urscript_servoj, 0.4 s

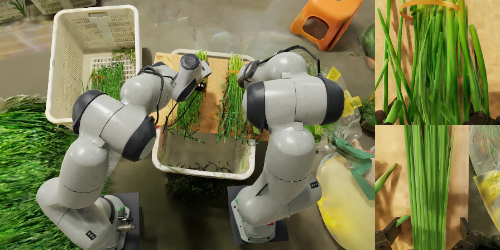R joints 16 25 -25 -136 25 156 -19, 483 -412 357, -1 0 -100, -22 -98 0, 87. L joints -43 38 7 -109 0 155 -22, 545 -82 369, 17 -4 -98, -29 -96 -1, 88. Camera -27 -32 1526, 32 -2 -95, -7 -100 0
servoj([0.2823, 0.4281, -0.4407, -2.3811, 0.4449, 2.7212, -0.3240]) # right
rq_move(3) # right
servoj([-0.7525, 0.6638, 0.1139, -1.9033, 0.0076, 2.7077, -0.3765]) # left
rq_move(1) # left

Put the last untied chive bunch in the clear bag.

servoj([0.2839, 0.4180, -0.4428, -2.3863, 0.4445, 2.7190, -0.3234]) # right
rq_move(4) # right
servoj([-0.7394, 0.6594, 0.1037, -1.9040, -0.0009, 2.7052, -0.3699]) # left
